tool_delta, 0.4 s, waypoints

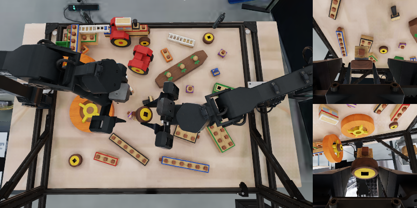R -30 554 78, -87 49 7, -15 -12 -98, 51. L -91 527 98, 48 86 -18, 15 12 98, 80. Camera 805, 0 98 20, 100 0 0

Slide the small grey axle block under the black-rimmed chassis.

R500500500500500500459 L499499505500502500500
